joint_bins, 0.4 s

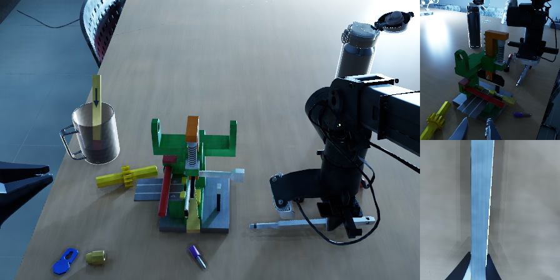R joints 12 123 100 -66 1 -82, 407 -218 28, -2 -3 -100, 100 8 -2, 10. L joints 8 74 35 21 65 21, 327 194 195, 54 -84 -12, -84 -53 -5, 15. Camera -58 -41 600, 75 3 -65, 5 -100 0

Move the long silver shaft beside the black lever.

128 129 121 137 128 133 0 128 128 128 128 128 128 41
